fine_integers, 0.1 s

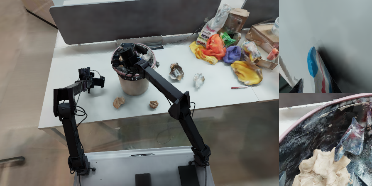R 532 68 242, 79 29 -54, 16 -95 -28, 76. L 573 314 30, 72 5 -69, -69 13 -71, 31. Camera -158 13 957, 54 -2 -84, -7 -100 -1
53161,6793,24187,-25098,-212,-12826,7625,57330,31439,2952,-16212,18090,-6329,3137

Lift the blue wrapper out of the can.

52929,6558,24681,-25128,-146,-12917,7686,57230,31347,2772,-16280,18124,-6429,3152
